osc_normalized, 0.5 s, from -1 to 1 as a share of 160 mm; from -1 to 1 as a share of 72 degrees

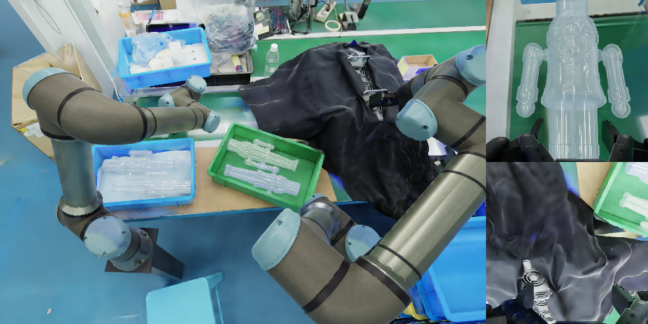R 375 -440 406, 45 3 -89, 0 100 3, 88. L 553 313 18, 0 47 -88, 100 0 0, 68. Camera -165 -13 1011, 48 0 -88, 3 -100 2

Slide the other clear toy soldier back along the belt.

[0.000, 0.000, 0.000, 0.000, 0.000, 0.000, -1.00, 0.000, 0.000, 0.000, 0.000, 0.000, 0.000, 0.43]
